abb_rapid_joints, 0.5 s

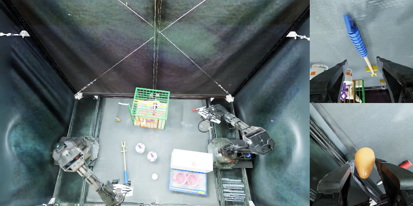R joints -66 -12 47 1 55 -125, 220 -371 67, -1 0 -100, 51 86 0, 33. L joints -45 16 14 19 76 41, -179 176 74, 42 -4 -91, 8 100 -1, 50. Camera -216 10 1234, 44 -1 -90, 1 -100 2
T_ROB_R: MoveAbsJ [-65.9,-12.3,47.1,0.8,54.8,-125.0], vmax, fine, tool0;
T_ROB_R: g_MoveTo 33.3;
T_ROB_L: MoveAbsJ [-44.5,16.0,14.0,18.9,76.1,41.4], vmax, fine, tool0;
T_ROB_L: g_MoveTo 50.0;

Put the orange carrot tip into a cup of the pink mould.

T_ROB_R: MoveAbsJ [-61.3,-20.8,45.5,0.8,64.9,-120.5], vmax, fine, tool0;
T_ROB_R: g_MoveTo 28.6;
T_ROB_L: MoveAbsJ [-42.5,17.1,17.2,20.0,71.5,41.3], vmax, fine, tool0;
T_ROB_L: g_MoveTo 50.1;
